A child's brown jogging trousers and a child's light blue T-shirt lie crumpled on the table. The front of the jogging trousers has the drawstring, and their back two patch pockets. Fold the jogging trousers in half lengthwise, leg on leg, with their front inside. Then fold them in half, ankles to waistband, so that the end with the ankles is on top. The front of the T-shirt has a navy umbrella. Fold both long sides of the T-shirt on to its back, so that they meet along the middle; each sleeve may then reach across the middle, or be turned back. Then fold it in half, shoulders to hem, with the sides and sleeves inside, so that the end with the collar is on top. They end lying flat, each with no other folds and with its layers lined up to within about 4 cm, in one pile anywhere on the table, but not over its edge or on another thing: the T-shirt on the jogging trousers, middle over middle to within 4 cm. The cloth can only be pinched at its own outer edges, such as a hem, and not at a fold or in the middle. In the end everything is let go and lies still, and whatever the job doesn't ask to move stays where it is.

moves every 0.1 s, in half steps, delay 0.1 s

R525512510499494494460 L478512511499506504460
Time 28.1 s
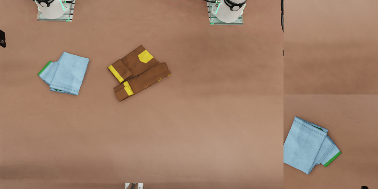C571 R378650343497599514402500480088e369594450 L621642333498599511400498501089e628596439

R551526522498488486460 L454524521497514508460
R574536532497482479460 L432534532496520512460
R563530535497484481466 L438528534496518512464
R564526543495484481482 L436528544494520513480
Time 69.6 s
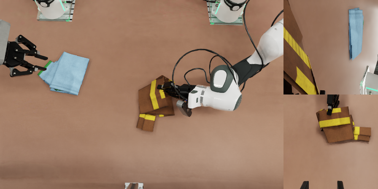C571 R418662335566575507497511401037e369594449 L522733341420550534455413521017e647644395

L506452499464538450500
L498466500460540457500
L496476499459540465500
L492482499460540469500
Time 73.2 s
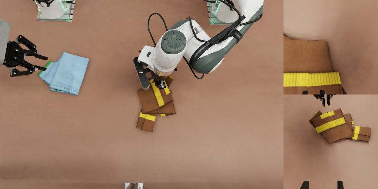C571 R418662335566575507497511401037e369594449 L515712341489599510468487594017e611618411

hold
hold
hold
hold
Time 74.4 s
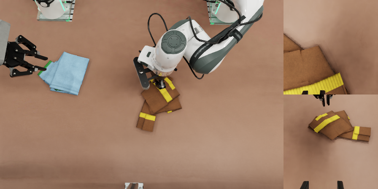C571 R418662335566575507497511401037e369594449 L515712341489599510468487594017e611618411

hold
hold
hold
hold
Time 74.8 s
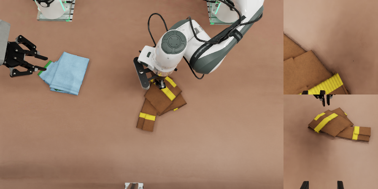C571 R418662335566575507497511401037e369594449 L515712341489599510468487594017e611618411

hold
hold
hold
hold
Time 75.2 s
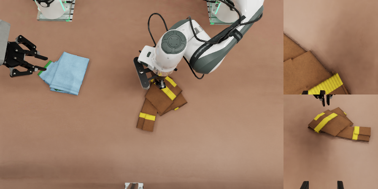C571 R418662335566575507497511401037e369594449 L516712341489599510468487594017e611618411

hold
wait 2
L501512494501520496513
L504522488503538494513
L503532482504552490513
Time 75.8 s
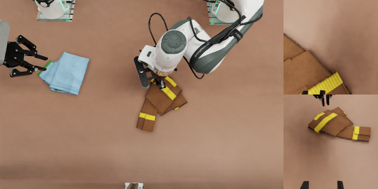C571 R418662335566575507497511401037e369594449 L516712342490599511473487595023e611618411

L497540469504558490500
L489548458502560490500
L485554453502560490500
L486558451502560488500
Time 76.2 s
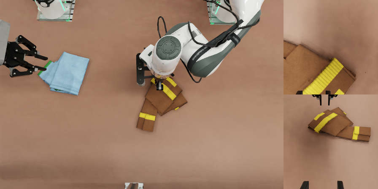C571 R418662335566575507497511401037e369594449 L519715342498599515502485599030e609622408

L490558450502560488500
L490558450502560488500
L492556450502560488500
L494556450500560488500
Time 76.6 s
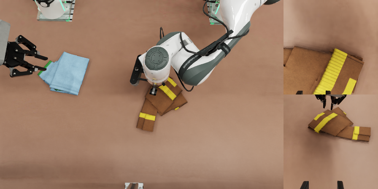C571 R418662335566575507497511401037e369594449 L519720339507598518532481593030e603630404

L496556453500562486500
L496558453500562486500
L497558455500560486500
L497558455498560486500
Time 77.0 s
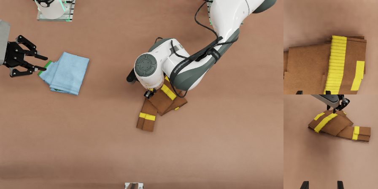C571 R418662335566575507497511401037e369594449 L520726336516597517560477577030e597638402

L499558455498560486500
L501558458498560486500
L500556460498560486500
L502558462498556486500
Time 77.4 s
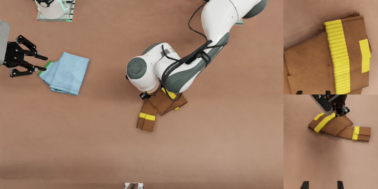C571 R418662335566575507497511401037e369594449 L520731332525596512580473553030e591645402

L504560464498552486500
L503564468496536487500
L503570470493520491500
L501574472493508493500
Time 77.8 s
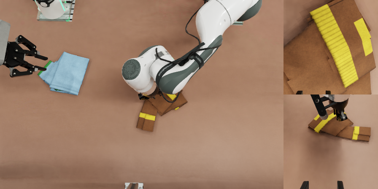C571 R418662335566575507497511401037e369594449 L521737331530595508590469532030e589649402

L500578474491504494500
L500580476491504494500
L500580478491504494500
L499562480491502494500
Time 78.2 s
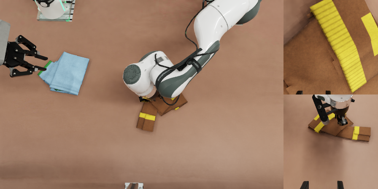C571 R418662335566575507497511401037e369594449 L522745330531595508590468530030e588652401

L497546481491502494500
L497530479489502494500
L495522479489502494500
L497520479489502494500
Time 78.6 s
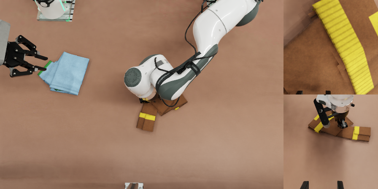C571 R418662335566575507497511401037e369594449 L522749330530595509590469530030e588654401

L497520479489502494500
L496520485491502494500
L496518489494500497500
L495512493
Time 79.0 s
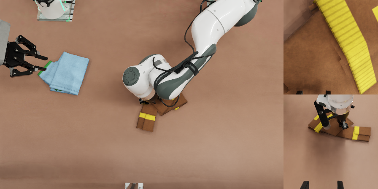C571 R418662335566575507497511401037e369594449 L522751328533594504590467529030e587655401

L497504495
L499498496
L502496498
L502496500
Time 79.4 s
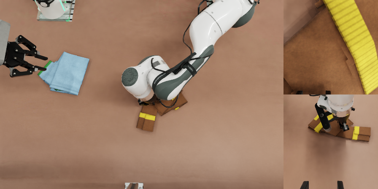C571 R418662335566575507497511401037e369594449 L521752327533594503590468530030e586657401

L501498504
L503498505
L503498505
L503498505
L503498505
L503498505
L505466507496486512500
L507436509490472525500
L523430518489458533500
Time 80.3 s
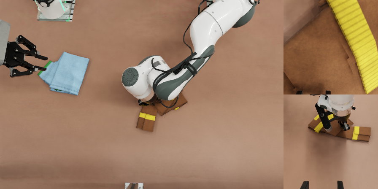C571 R418662335566575507497511401037e369594449 L520751326530595503589471534030e588655401

L551432533491450533500
L581454552495446530500
L595474566496442528500
L599488575498442528500
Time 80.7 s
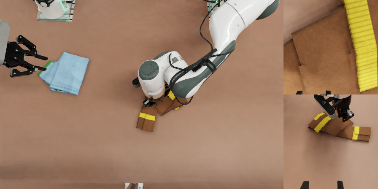C571 R418662335566575507497511401037e369594449 L524742325514599500582489557030e602640399

L599492579498440528500
L576492567499458518500
L552490553500474510500
L526488539501486504500
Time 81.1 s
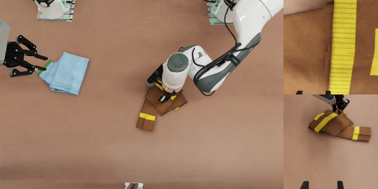C571 R418662335566575507497511401037e369594449 L536743331502600499565499576030e617627402

L503488529501492504500
L497488520503494505500
L500490514503496505500
L503492509
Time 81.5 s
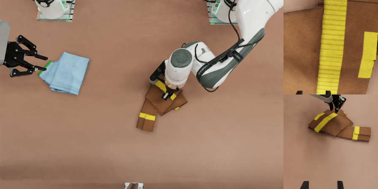C571 R418662335566575507497512401037e369594449 L537742335501600500563499578030e619624404

L506492503
L508496501
L506498499
hold
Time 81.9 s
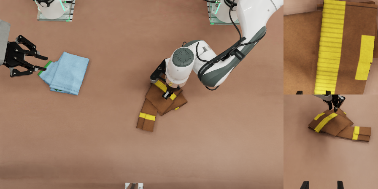C571 R418662335566575507497512401037e369594449 L537741335500600500562500579030e620622405

hold
hold
hold
hold
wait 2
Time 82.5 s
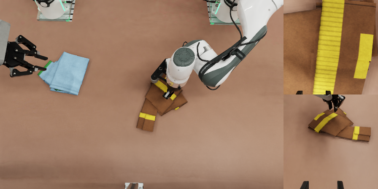C571 R418662335566575507497512401037e369594449 L538741335500600500562500579030e620622405

hold
hold
hold
L498516500508504513500
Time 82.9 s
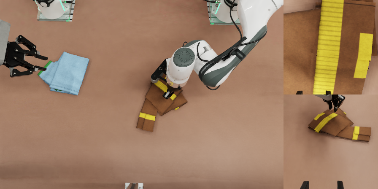C571 R418662335566575507497512401037e369594449 L538741335500600500562500578030e620622405

L500530500516510527500
L504542501519512531500
L504550501517510531500
L495546503516508527500
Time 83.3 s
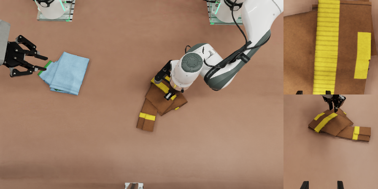C571 R418662335566575507497512401037e369594449 L539744335492600506566501575030e623624404

L487530508511504520500
L480520511508502513500
L478514509505500507500
L480512509503500505500
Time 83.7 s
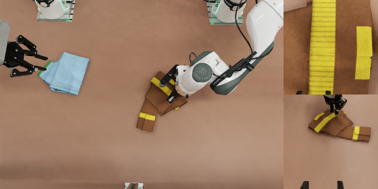C571 R418662335566575507497512401037e369594449 L540749335484598511567503574030e628628400

L483514505
L483520505
L483520503
L485516504
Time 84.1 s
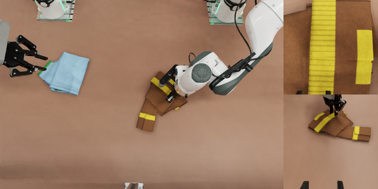C571 R418662335566575507497512401037e369594449 L539750336483598511568503574030e628629400

L488512500
L490510498
L492508497
L492508497
L492508497
L492506497
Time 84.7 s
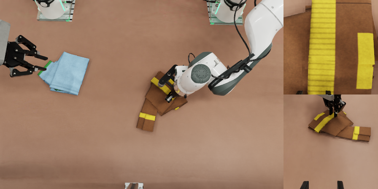C571 R418662335566575507497512401037e369594449 L538752337482598512568503574030e628630399

L495504495
L497500493
L499498494
L499498496
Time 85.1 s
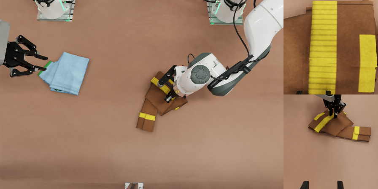C571 R418662335566575507497512401037e369594449 L537753337482598512568503574030e628631399

hold
hold
hold
hold
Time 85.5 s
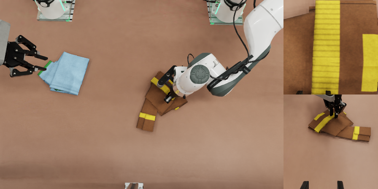C571 R418662335566575507497512401037e369594449 L537752336482598511567504574030e628631398

L504500501
L504500501
hold
hold
hold
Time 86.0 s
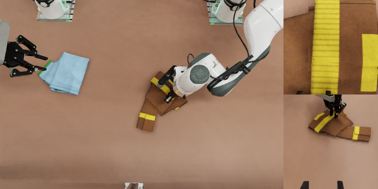C571 R418662335566575507497512401037e369594449 L537752336482598512567504574030e628631398

hold
L502500502500500500470
L504500503500500500470
L504500503500500500471
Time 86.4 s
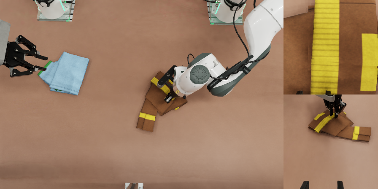C571 R418662335566575507497512401037e369594449 L537752336482598512567503574022e628631398

L504500503500500500486
L504500503500500500488
L504500503500500500488
L504500503500500500488
L504500503
L501500504
L501500504
L501500504
L501500504
L501498504
hold
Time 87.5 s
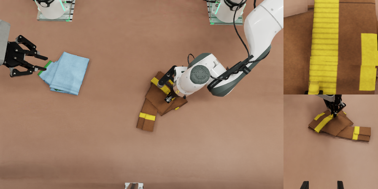C571 R418662335566575507497512401037e369594449 L537752336482598512567503574012e628631398

hold
hold
hold
hold
R531498497502498488534 L502480500
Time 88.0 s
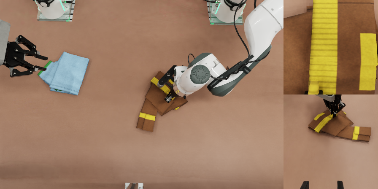C571 R418662335566575507497512401037e369594449 L537752337482598512567503574012e629631398

R562498494502496478534 L504462503
R570502491502496474532 L506456503
R579512488502494472519 L515440510492502499490
R585516485503494470507 L523430518486504498490
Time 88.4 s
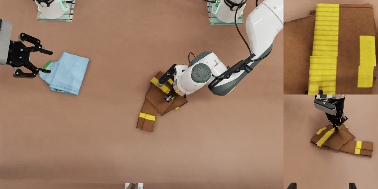C571 R426659335573568508499513401067e369595448 L537749336481597511567505574012e630630399

R577516486500494474500 L527432523484504497490
R551516488501496484500 L532422525480504497490
R526512492499496492500 L538416528476504496490
R509506491 L533432524478502496490
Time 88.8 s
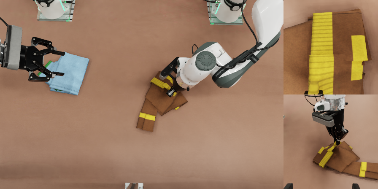C571 R436661334581558511503515401071e371596444 L538739338481598505569510572012e632621405

R503502492 L535426524479504495490
R503504492 L533420522481508495490
R503506492 L528420517483508495490
R501506494 L526410512482512497490
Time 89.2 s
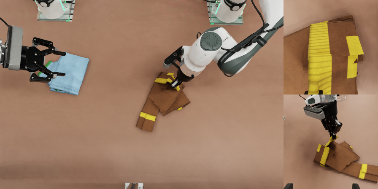C571 R437660334582557511503514401071e371596443 L542729342482598496572515568012e634611415

R501506494 L523402510482514497490
R501506496 L519410509484512497490
R500502498 L514404504488512496490
L510406500494512497490
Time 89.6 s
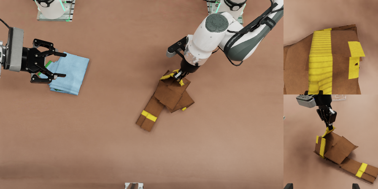C571 R437661333582557511504514401071e372597442 L544717344483598490576519562012e635604425

L505408497499512496490
L503430492500510498490
L496434487500508500490
L492436487502508502490
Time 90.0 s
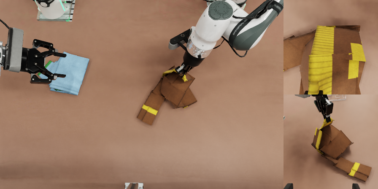C571 R437661333582557511504514401071e372597442 L546708345486598489579518558012e634600432

L490436488504508503490
L490436486502506502490
L488440486502506502490
L488446488502506502490
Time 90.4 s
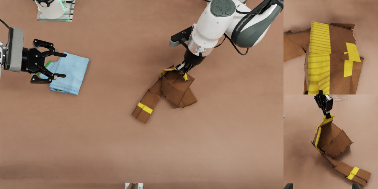C571 R437661333582557511504514401071e372597442 L546703345487599490581517556012e634599433

L489448490502506502490
L489448490501504504490
L489448490501504504490
L492452489
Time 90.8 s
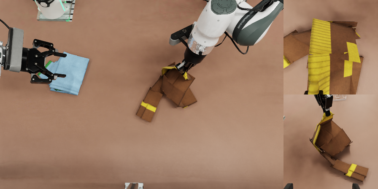C571 R437661333582557511504514401071e372597442 L546700344487599490582516554012e634599433

L492458489
L491464491
L491466492
L491468492
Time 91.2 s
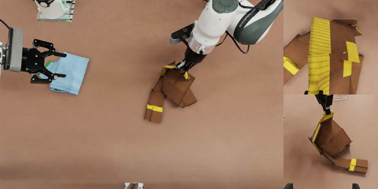C571 R437661333582557511504514401071e372597442 L546698344487599490582516554012e635599434

L491468492
L493472493
L495480495
L498490498
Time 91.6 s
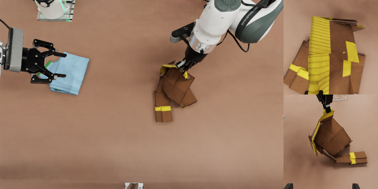C571 R437661333582557511504514401071e372597442 L545695343485598491583517553012e634598435

hold
hold
L500506498
L500506498
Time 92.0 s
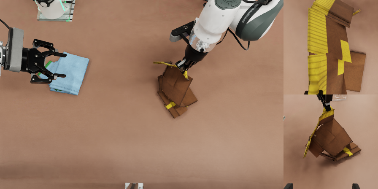C571 R437661333582557511504514401071e372597442 L545694343486598490583517553012e632598436

L498506500
L493504503
L491504505
L491504505
